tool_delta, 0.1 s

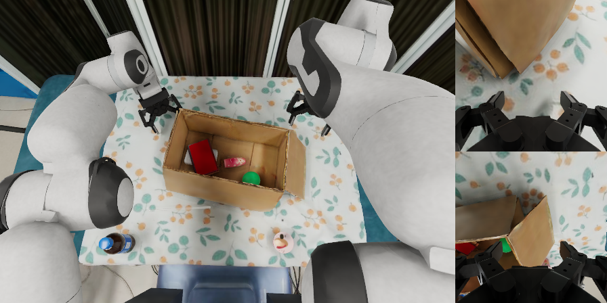R 224 628 313, -13 93 -33, 93 0 -37, 85. L -224 805 413, 27 85 -45, -85 0 -52, 85. Camera 839, -1 93 36, 100 1 0

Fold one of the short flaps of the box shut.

R530514503501493502500 L500500500500500500501
